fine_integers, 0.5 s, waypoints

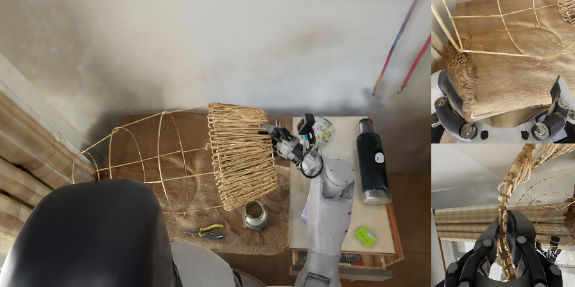R 500 -187 314, 59 78 19, -8 29 -95, 3. L 247 343 140, 93 -25 -28, -25 -97 4, 126. Camera 2 -198 1086, 49 16 -86, 8 -99 -14
50025,-18726,31443,-12506,5957,-3352,341,24737,34313,14048,23614,-2635,17581,12620

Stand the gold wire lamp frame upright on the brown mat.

51556,-14644,45610,-16411,4900,-4956,0,24737,34313,14048,23614,-2635,17581,12620
